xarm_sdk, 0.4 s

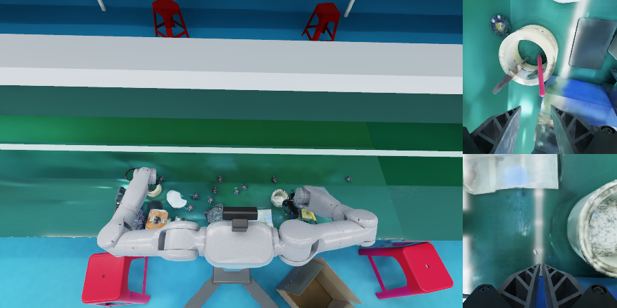R 250 -324 73, -1 13 -99, 100 -1 -1, 2. L 352 520 168, 16 34 -93, -97 -10 -20, 30. Camera -119 41 1436, 48 -2 -88, 0 -100 2
right.set_servo_cartesian([250.3, -324.3, 72.9, -179.6, -7.2, 89.5])
right.set_gripper_position(22)
left.set_servo_cartesian([352.4, 519.6, 167.6, -167.6, 18.1, -80.3])
left.set_gripper_position(305)

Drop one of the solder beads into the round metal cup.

right.set_servo_cartesian([252.6, -326.5, 74.5, -180.2, -6.9, 89.4])
right.set_gripper_position(0)
left.set_servo_cartesian([352.4, 519.7, 167.7, -167.5, 18.1, -80.3])
left.set_gripper_position(310)
